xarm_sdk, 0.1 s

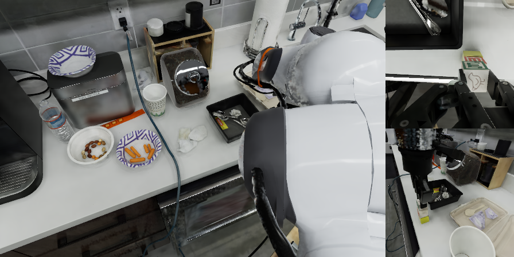R 344 -470 87, 2 1 -100, -32 -95 -2, 30. Camera 165 112 759, 43 -41 -80, -68 -73 0
arm.set_servo_cartesian([343.5, -469.5, 86.5, -178.9, -0.7, -18.4])
arm.set_gripper_position(289)

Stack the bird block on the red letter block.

arm.set_servo_cartesian([340.6, -474.8, 90.5, -180.1, 0.0, -19.9])
arm.set_gripper_position(3)
